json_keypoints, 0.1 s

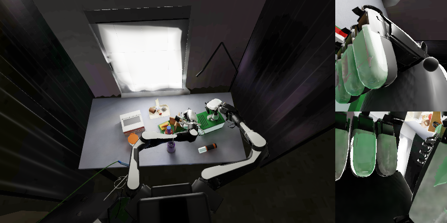R 474 -329 148, -21 61 -76, -96 -27 5, 41, tips 47 104 71, 48 39 74, 23 73 8, 36 71 -7, 49 71 -22. L 469 -129 101, 20 21 -96, 91 -41 10, 23, tips 28 -98 75, 28 -47 78, 18 -73 13, 35 -70 1, 50 -70 -13. Camera -133 8 1280, 51 -2 -86, -9 -100 -2
{"right": {"points": [499.6, -402.5, 239.5, 503.0, -321.2, 146.3, 444.8, -337.6, 149.5], "thumb": [47.1, 104.3, 70.7], "index": [48.1, 38.9, 74.1], "middle": [23.2, 72.7, 8.4], "ring": [36.4, 71.4, -7.2], "little": [49.0, 71.2, -21.6]}, "left": {"points": [445.8, -154.6, 216.1, 488.9, -137.7, 103.3, 449.7, -120.2, 99.2], "thumb": [27.9, -97.8, 75.2], "index": [27.7, -46.6, 77.6], "middle": [17.7, -73.1, 12.6], "ring": [34.7, -70.1, 1.3], "little": [50.5, -70.4, -13.2]}}

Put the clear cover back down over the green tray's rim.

{"right": {"points": [498.7, -402.2, 223.8, 501.3, -319.8, 131.2, 441.4, -336.3, 135.8], "thumb": [47.1, 103.4, 70.5], "index": [48.1, 39.2, 74.0], "little": [49.0, 71.2, -21.7]}, "left": {"points": [439.9, -164.5, 231.1, 486.1, -149.2, 118.6, 440.7, -129.0, 113.7], "thumb": [27.9, -98.1, 75.3], "index": [27.7, -47.1, 77.4], "middle": [17.7, -73.1, 12.5]}}
